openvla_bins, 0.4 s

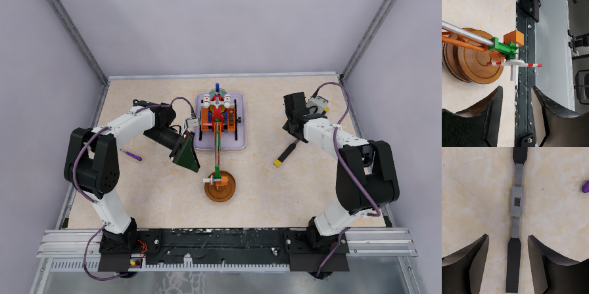R 299 -62 913, 44 -14 88, 77 56 -30, 50. L -80 61 779, 87 48 9, -1 19 -98, 36. Camera 855, -2 -49 -87

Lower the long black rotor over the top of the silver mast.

132 129 137 127 128 129 147 128 128 128 128 128 128 105
